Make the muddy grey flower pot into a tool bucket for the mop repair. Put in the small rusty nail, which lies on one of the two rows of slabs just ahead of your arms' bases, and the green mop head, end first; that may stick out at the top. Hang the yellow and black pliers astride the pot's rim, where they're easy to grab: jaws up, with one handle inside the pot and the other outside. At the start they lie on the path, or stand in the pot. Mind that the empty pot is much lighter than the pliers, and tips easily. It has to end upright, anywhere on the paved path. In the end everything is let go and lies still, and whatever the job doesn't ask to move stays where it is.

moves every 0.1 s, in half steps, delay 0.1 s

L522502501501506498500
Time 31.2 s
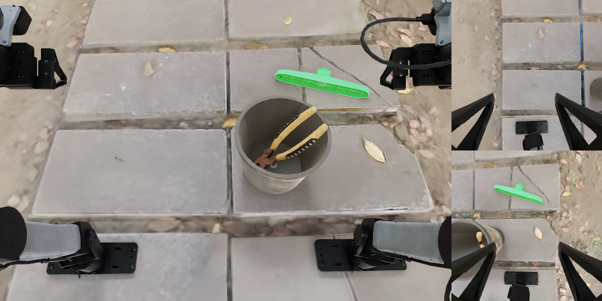C562 R586606344498588547600502501098 L412607343499588547600501501098

L543504501501512498500
L568508501502520497500
L578506497503522495500
L581504496506520495500
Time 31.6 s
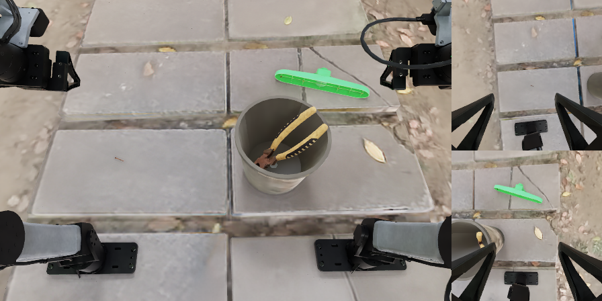C562 R586606344498588547600502501098 L421609343505589546599500490098

L581502496507520493500
L583504497507520493500
L580504498507520493500
L582504499507520493500
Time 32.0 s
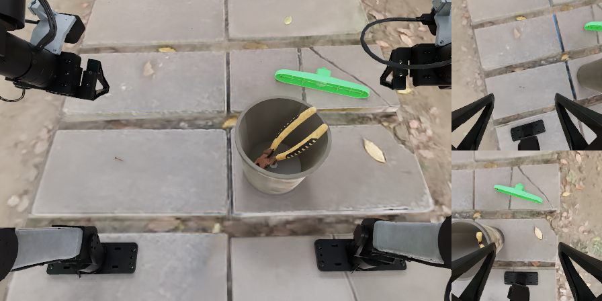C562 R586606344498588547600502501098 L435610342514587547597497475098

L580504500507520493500
L582502499507518493500
L582502499509518491500
L582504499509518491500
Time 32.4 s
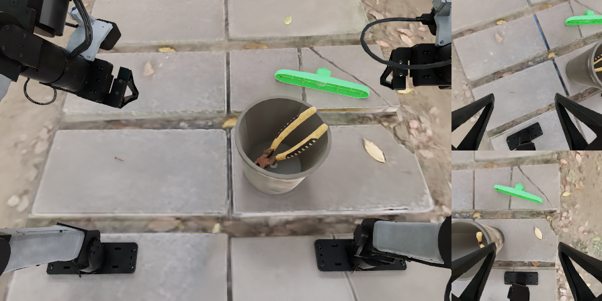C562 R586606344498588547600502501098 L452612341525586545591495460098

L579504499509518491500
L580504500509518491500
L582504502509518491500
L582508502507518493500
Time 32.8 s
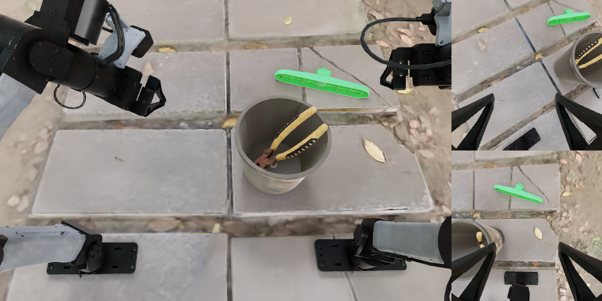C562 R586606344498588547600502501098 L463613340533583545586493449098

L584510503507518493500
L585514504506518495500
L587514502507518493500
L587514502507518493500
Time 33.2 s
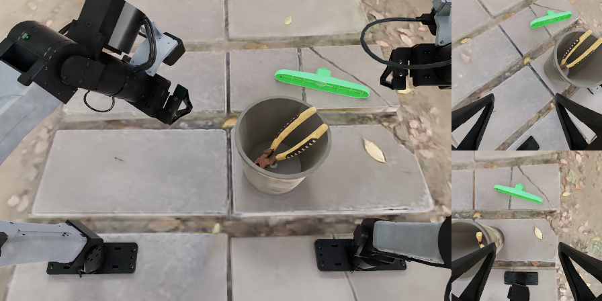C562 R586606344498588547600502501098 L477615338541581542578493438098

L587512502507518493500
L587512502507516493500
L588512501509516491500
L589514499509516491500
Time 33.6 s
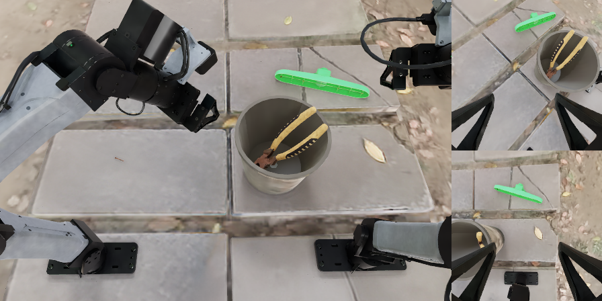C562 R586606344498588547600502501098 L491617337548579539570493429098

L587514498509518491500
L589514499509518491500
L589516499509518491500
L590516497510518490500
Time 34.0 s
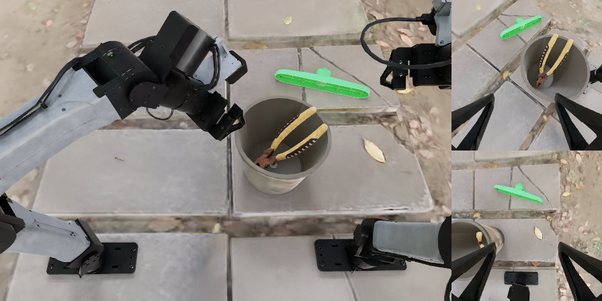C562 R586606344498588547600502501098 L504620335554576536562493422098

L591516496511518491500
L589518495512520489500
L591520496512520489500
L588524496512522489500
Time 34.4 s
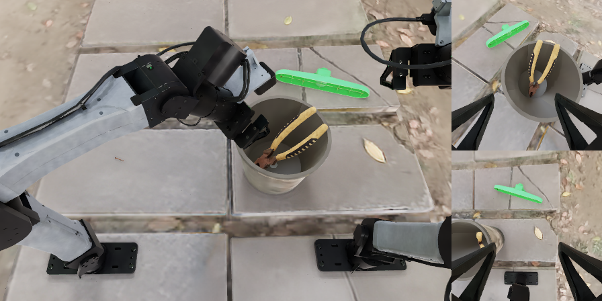C562 R586606344498588547600502501098 L517624333560573533554494416098

L590526497512522489500
L564518499510516493500
L557520499509516491500
L551520497509516491500
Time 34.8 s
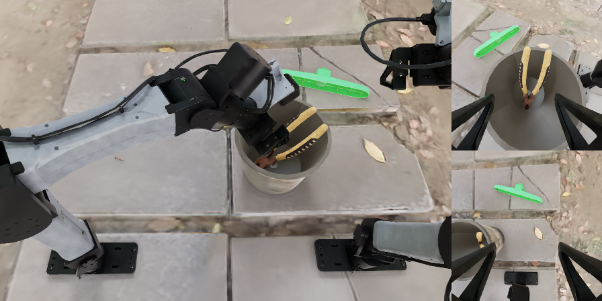C562 R586606344498588547600502501098 L527628332564570532548496412098

L553524498506518492500
L542524496503516495500
L535524495503514495500
L530518496505512493500
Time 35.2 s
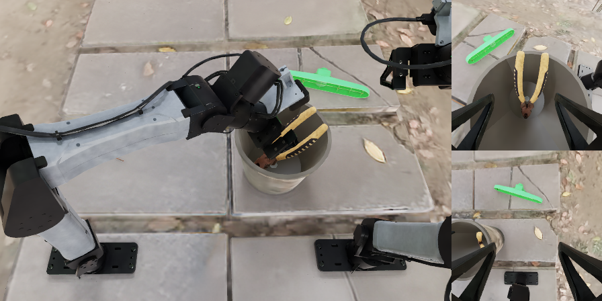C562 R586606344498588547600502501098 L532631333567568530543497410098

L528520495503512495500
L525522496502512497500
L524524497502512497500
L521524495502512497500
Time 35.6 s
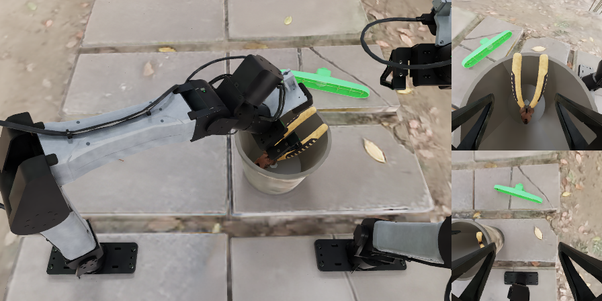C562 R586606344498588547600502501098 L534634333569566529540497408098

L521522495501510496500
L520520497501510496500
L517514497500508497500
L512510496501508498500
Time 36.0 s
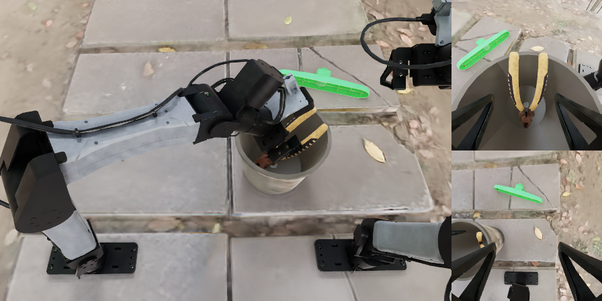C562 R586606344498588547600502501098 L536636333571565527538497407098

L510508497501506498500
L510506497
L510508497
L507510497
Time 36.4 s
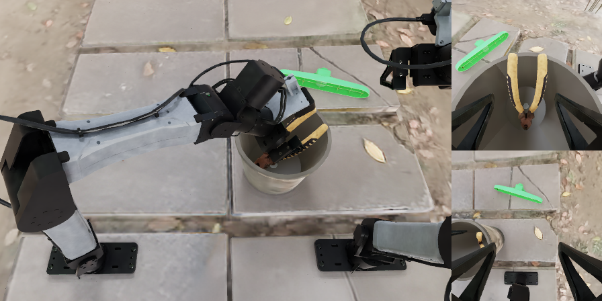C562 R586606344498588547600502501098 L537636333572564527537498407098

L505510496
L502506497
hold
hold
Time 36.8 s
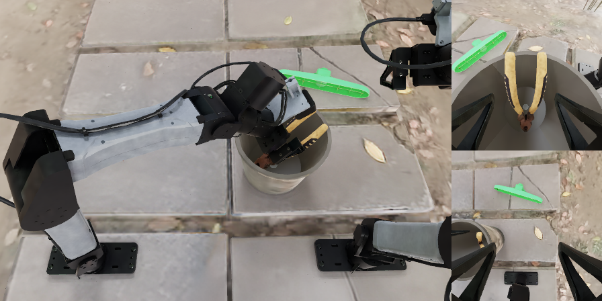C562 R586606344498588547600502501098 L537637333572565525535497407098

hold
L504502498503494502500
L508506499508488506500
L513510502511482508500
L511512508515476510500
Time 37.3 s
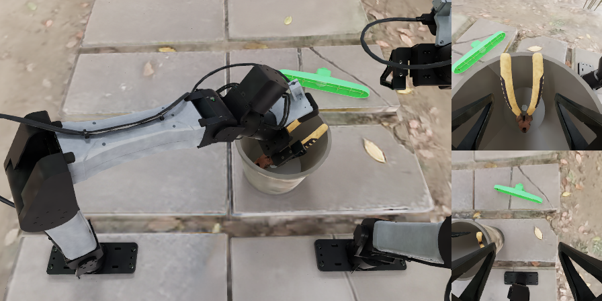C562 R586606344498588547600502501098 L539638330571565527535500406098

L510510517516472509500
L508502523517468507500
L509502521514474505500
L511504520509478501500
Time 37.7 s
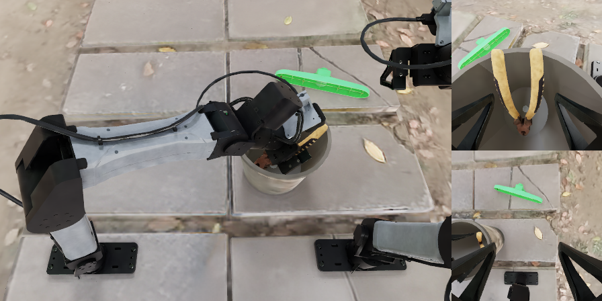C562 R586606344498588547600502501098 L541641331564566539544510411098

L512506518506484499500
L511504515504488498500
L510502514502492497500
L508502513502492497500
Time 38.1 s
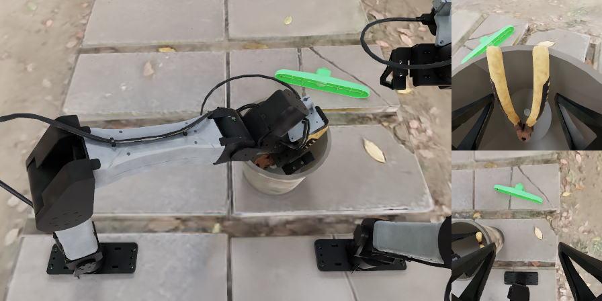C562 R586606344498588547600502501098 L542644332562566542546512412098

L507502515502492497500
L505502513501492498500
L504500512501492498500
L502496511501492498500
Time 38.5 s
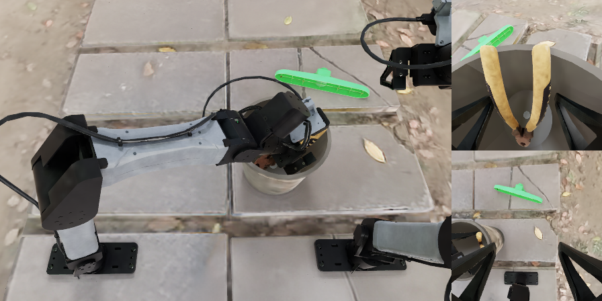C562 R586606344498588547600502501098 L543646332562566542546512412098

L501490513502492497500
L499488512502492497500
L499490512502492497500
L499490512501492498500
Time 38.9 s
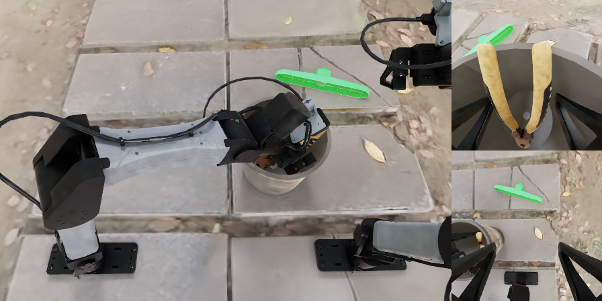C562 R586606344498588547600502501098 L543646333562566542547512412098

L499492509501494498500
L500492507
L501492506
L502492504
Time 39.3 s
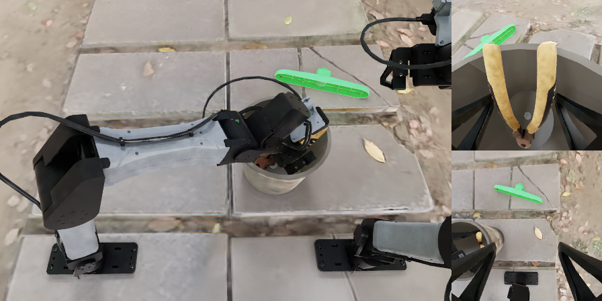C562 R586606344498588547600502501098 L543646333561566544549512414098

L503492502
L502494501
hold
L498504499
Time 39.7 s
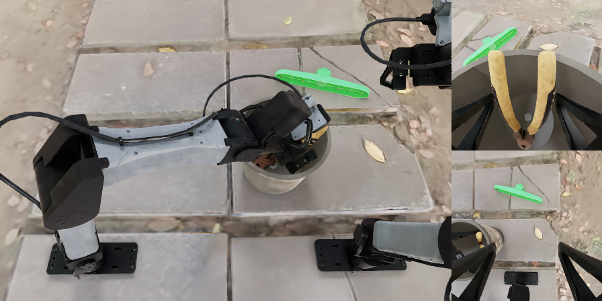C562 R586606344498588547600502501098 L544645334562565545549512414098

L498504499
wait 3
L498502499500500500460
L500502500500500500460
L498502499500500500460
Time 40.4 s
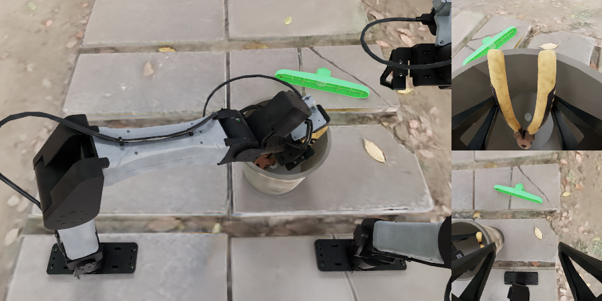C562 R586606344498588547600502501098 L543645334561565545550513414069

L500502497500500500460
L500502497498502499460
L500502497498502499460
hold
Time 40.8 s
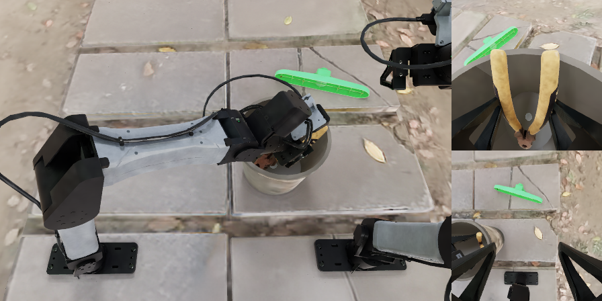C562 R586606344498588547600502501098 L543645334561565545550513414069

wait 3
L498482499503502500490
L497462498
L498436496511506498490
L498410496517510497490
L505386493526514498490
L509364487534518497490
L516346477541520497490
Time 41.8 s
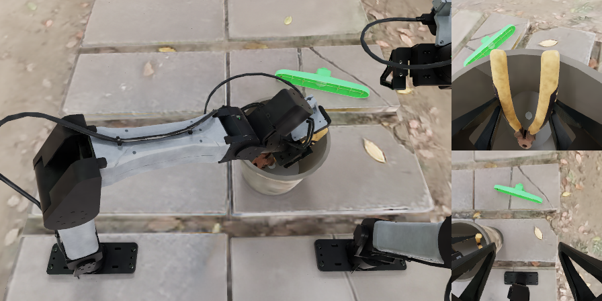C562 R586606344498588547600502501098 L543643332559568543544517412069

L513356485537514492490
L513348482541516494490
L508344481546516498490
L505358493541510494490
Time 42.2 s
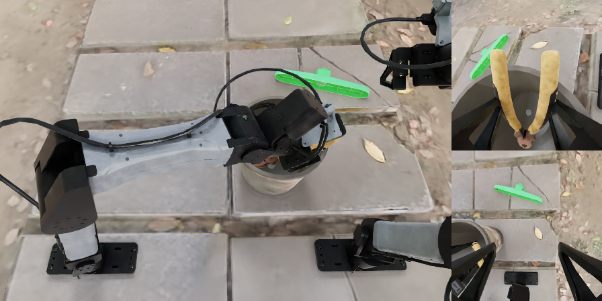C562 R586606344498588547600502501098 L545636327560567543532530410069

L504354488542512496490
L504356481544514500490
L507346473549518503490
L515342476552518502490
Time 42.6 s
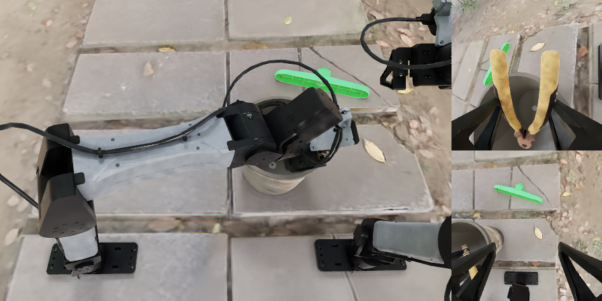C562 R586606344498588547600502501098 L547626322560565547520544413069

L513356482554518506490
L518380503555514512490
L523402516554512516490
L489432519544514524490
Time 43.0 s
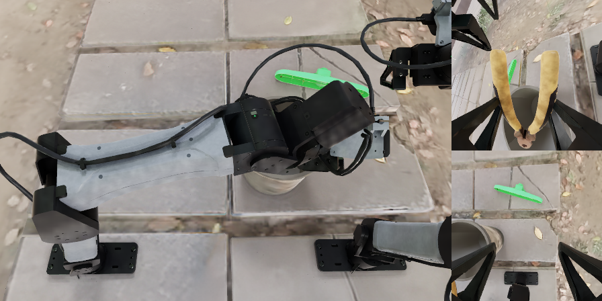C562 R586606344498588547600502501098 L551611318563558552507562422069

L449448513537518531490
L411454508525518530490
L396444505519520525490
L384434509513518516490
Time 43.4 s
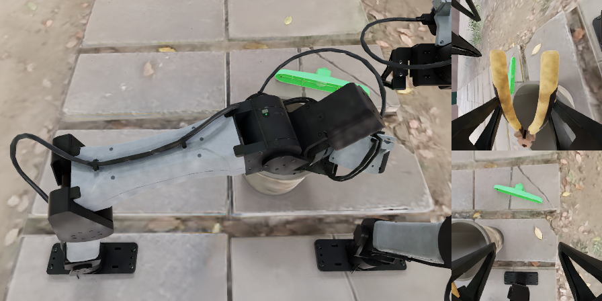C562 R586606344498588547600502501098 L545616317555567549483567428069

L383428510509516511490
L387438508505516506490
L393452503503516507490
L397466501501516508490
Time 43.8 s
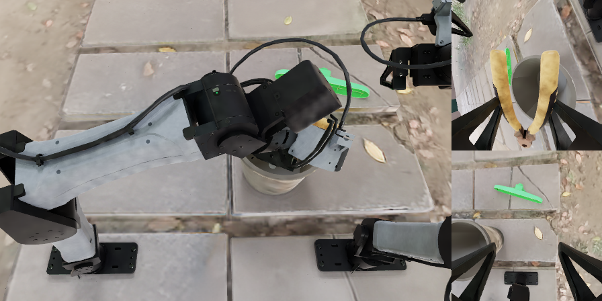C562 R586606344498588547600502501098 L528613318552573544472563428069

L401470501501516508490
L402474500500516507490
L402476500500516507490
L402478497500516507490
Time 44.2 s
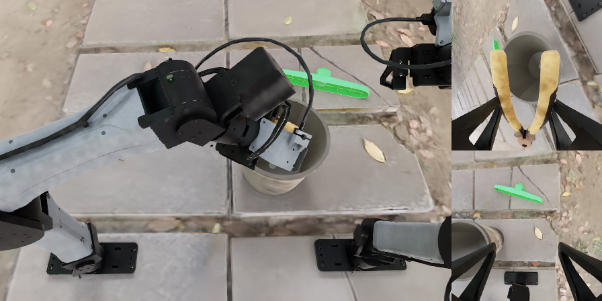C562 R586606344498588547600502501098 L511616318546581536461555426069

L403482495500516507490
L406490495500516507490
L407498496500516507490
L411506498499516509490
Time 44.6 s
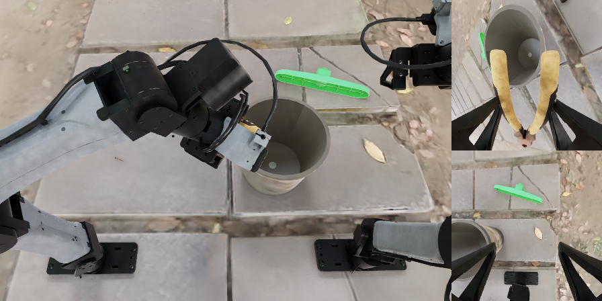C562 R586606344498588547600502501098 L498619318542586530454549426069

L416512497500516510490
L424522500499516512490
L431532500498516513490
L441540507498516513490
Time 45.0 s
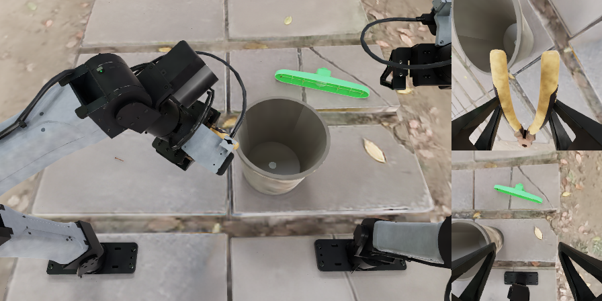C562 R586606344498588547600502501098 L486627318535591523447540425069

L450546511497514515490
L460550516496514512490
L468552521496512512490
L475560524496512512490
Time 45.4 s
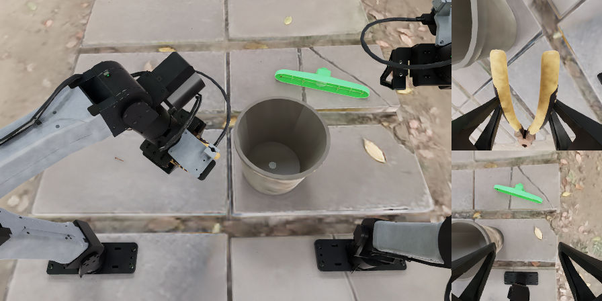C562 R586606344498588547600502501098 L478638320526595516441529425069

L480566528495512514490
L485570528495512514490
L485568528495512514490
L491540523499510509490
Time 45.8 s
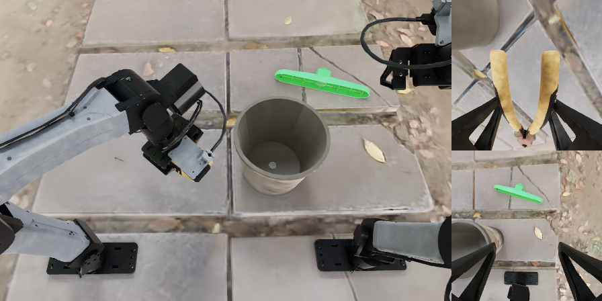C562 R586606344498588547600502501098 L474652323517598509436518425069

L492536519500508507490
L491532516500508507490
L488538514499506509490
L486528512499504509490
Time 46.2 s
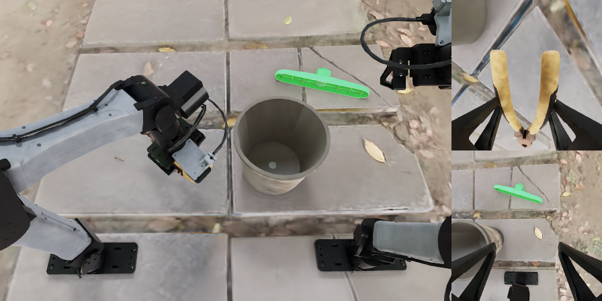C562 R586606344498588547600502501098 L474659325514599506433514427069

L488520511499504509490
L489514509501504508490
L487516508501504508490
L487516505499504509490
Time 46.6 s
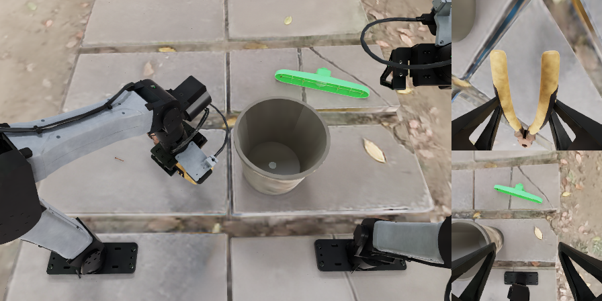C562 R586606344498588547600502501098 L475664326513599505432512428069

L485512504499504509490
L487510505499504509490
L484510506501504508490
L482510505500502510490
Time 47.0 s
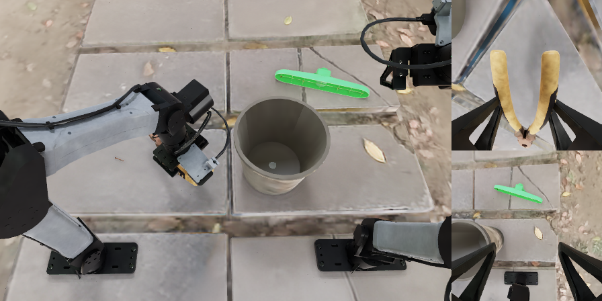C562 R586606344498588547600502501098 L475667327511599503431510428069

L483506503500502507490
L483500503500502507490
L483494503501502506490
L483494503500502507490
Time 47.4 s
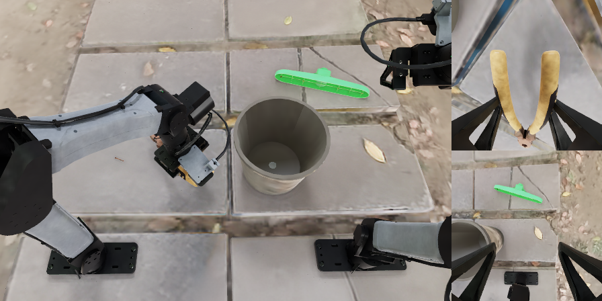C562 R586606344498588547600502501098 L475668327511599503431509429069

L483494500500502507490
L484494501501502508490
L486492500501500506490
L488492499
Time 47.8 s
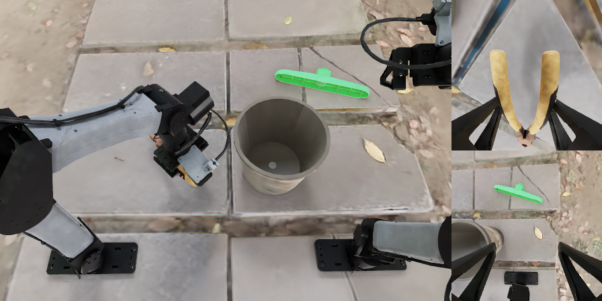C562 R586606344498588547600502501098 L474669327509600503430508429069

L493492500
L497492500
L502492501
L503492502
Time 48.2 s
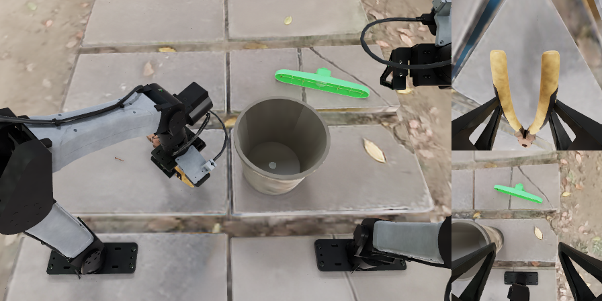C562 R586606344498588547600502501098 L472669326507600502430506429069

L505492503
L505492503
L505492503
L505492503
L505494503
L503494502
L503498502
hold
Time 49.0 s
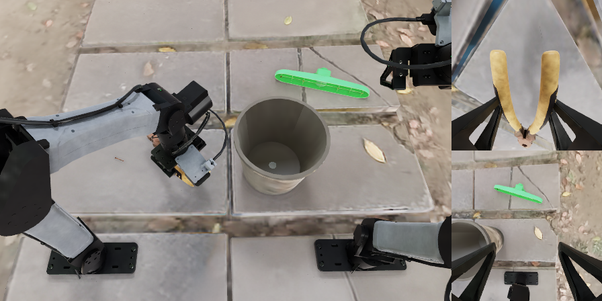C562 R586606344498588547600502501098 L473668327508600503430507429069

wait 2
L503506500
L503512500499502502490
L503514500
L504520498
L505526496
L503528495495502504490
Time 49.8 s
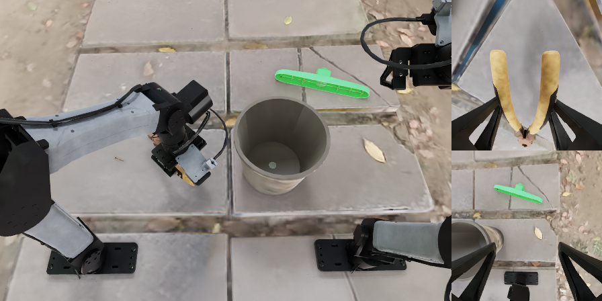C562 R586606344498588547600502501098 L473668328509599504430510429069

L503534492494502505490
L500540490493502507490
L500540490493502507490
L501540488493504507490
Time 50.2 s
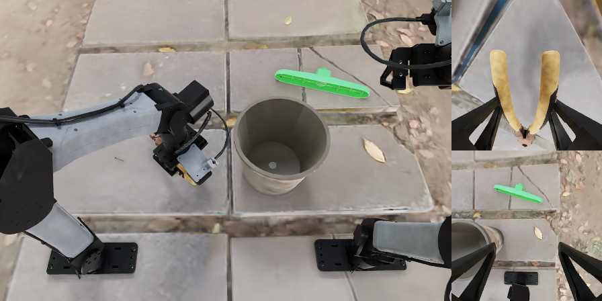C562 R586606344498588547600502501098 L474669328509600504430509429069

L500542486493504507490
L499542484493504507490
L496544485493502507490
L494546484493502507490
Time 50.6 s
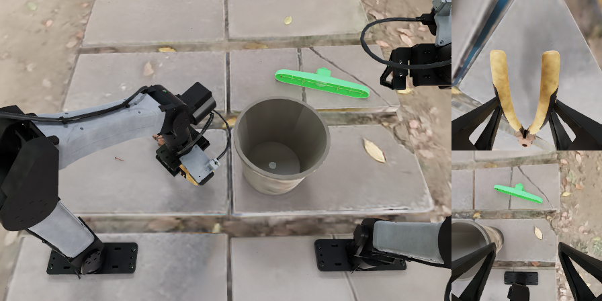C562 R586606344498588547600502501098 L475670328509599504430510430069

L492548484493502507490
L493548483493502507490
L492548484493502507490
L493548485493502507490
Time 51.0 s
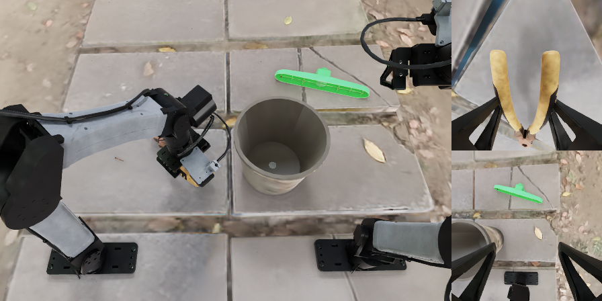C562 R586606344498588547600502501098 L475673328509599504430509430069

L493548485493502507490
L493548483493502507490
L493548483493502507490
L493548483493502507490
